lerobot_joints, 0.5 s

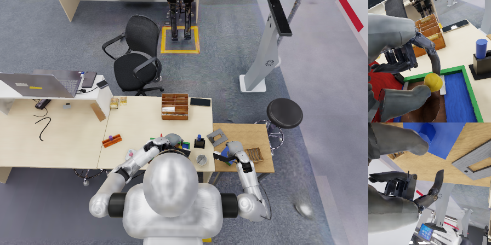R joints -1 -27 6 -100 64 28 -3, 398 -325 111, 16 -1 -99, 98 14 15, 36, tips 46 121 107, 42 166 117, 15 109 55, -1 115 59, -24 114 57. L joints -39 6 -51 -90 -30 -43 27, 378 -13 186, -9 -17 -98, -84 54 -2, 25, tips 40 -122 88, 44 -144 128, 17 -105 64, 1 -110 63, -23 -110 63. Camera -118 -38 1402, 48 0 -88, 1 -100 0
{"right_j1.pos": -1.3, "right_j2.pos": -26.6, "right_j3.pos": 6.0, "right_j4.pos": -100.4, "right_j5.pos": 63.9, "right_j6.pos": 27.6, "right_j7.pos": -3.0, "right_grip.pos": 37, "right_thumb_x.pos": 46.4, "right_thumb_y.pos": 121.0, "right_thumb_z.pos": 107.4, "right_index_x.pos": 42.3, "right_index_y.pos": 166.0, "right_index_z.pos": 116.7, "right_middle_x.pos": 15.3, "right_middle_y.pos": 109.0, "right_middle_z.pos": 54.7, "right_ring_x.pos": -0.7, "right_ring_y.pos": 115.4, "right_ring_z.pos": 59.2, "right_little_x.pos": -24.4, "right_little_y.pos": 113.8, "right_little_z.pos": 57.3, "left_j1.pos": -38.8, "left_j2.pos": 5.6, "left_j3.pos": -51.0, "left_j4.pos": -90.0, "left_j5.pos": -29.5, "left_j6.pos": -42.8, "left_j7.pos": 26.7, "left_grip.pos": 27, "left_thumb_x.pos": 40.4, "left_thumb_y.pos": -121.8, "left_thumb_z.pos": 88.1, "left_index_x.pos": 43.5, "left_index_y.pos": -144.3, "left_index_z.pos": 127.8, "left_middle_x.pos": 16.8, "left_middle_y.pos": -105.1, "left_middle_z.pos": 63.9, "left_ring_x.pos": 1.1, "left_ring_y.pos": -109.8, "left_ring_z.pos": 63.3, "left_little_x.pos": -22.5, "left_little_y.pos": -109.9, "left_little_z.pos": 62.7}

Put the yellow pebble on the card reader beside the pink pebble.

{"right_j1.pos": -1.3, "right_j2.pos": -26.6, "right_j3.pos": 6.0, "right_j4.pos": -100.4, "right_j5.pos": 63.9, "right_j6.pos": 27.6, "right_j7.pos": -3.0, "right_grip.pos": 43, "right_thumb_x.pos": 46.2, "right_thumb_y.pos": 121.8, "right_thumb_z.pos": 106.7, "right_index_x.pos": 42.3, "right_index_y.pos": 165.9, "right_index_z.pos": 116.7, "right_middle_x.pos": 15.3, "right_middle_y.pos": 109.0, "right_middle_z.pos": 54.7, "right_ring_x.pos": -0.7, "right_ring_y.pos": 115.4, "right_ring_z.pos": 59.2, "right_little_x.pos": -24.4, "right_little_y.pos": 113.9, "right_little_z.pos": 57.2, "left_j1.pos": -40.2, "left_j2.pos": 16.5, "left_j3.pos": -38.9, "left_j4.pos": -110.8, "left_j5.pos": -26.3, "left_j6.pos": -54.7, "left_j7.pos": 21.8, "left_grip.pos": 0, "left_thumb_x.pos": 40.4, "left_thumb_y.pos": -121.7, "left_thumb_z.pos": 88.3, "left_index_x.pos": 43.5, "left_index_y.pos": -144.3, "left_index_z.pos": 127.8, "left_middle_x.pos": 16.8, "left_middle_y.pos": -105.1, "left_middle_z.pos": 63.9, "left_ring_x.pos": 1.1, "left_ring_y.pos": -109.8, "left_ring_z.pos": 63.2, "left_little_x.pos": -22.5, "left_little_y.pos": -110.0, "left_little_z.pos": 62.6}
